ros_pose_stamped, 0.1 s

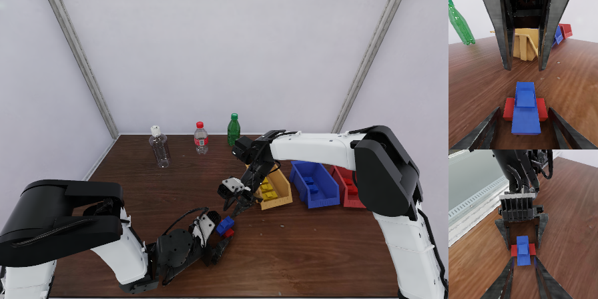R 232 -11 82, -48 56 -68, 77 64 -2, 31. L 207 16 18, 64 -70 -31, -74 -68 0, 71. Camera -80 6 575, 77 0 -63, 0 -100 0
right_pose: {position: {x: 0.2322, y: -0.0114, z: 0.0822}, orientation: {x: -0.393, y: -0.827, z: -0.162, w: 0.367}}
right_gripper: {position: 0.0311}
left_pose: {position: {x: 0.2069, y: 0.0158, z: 0.0176}, orientation: {x: 0.741, y: -0.326, z: 0.538, w: 0.235}}
left_gripper: {position: 0.0711}

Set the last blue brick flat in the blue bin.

right_pose: {position: {x: 0.2226, y: 0.0000, z: 0.0832}, orientation: {x: -0.375, y: -0.827, z: -0.172, w: 0.382}}
right_gripper: {position: 0.0302}
left_pose: {position: {x: 0.2068, y: 0.0159, z: 0.0174}, orientation: {x: 0.742, y: -0.326, z: 0.537, w: 0.235}}
left_gripper: {position: 0.0717}
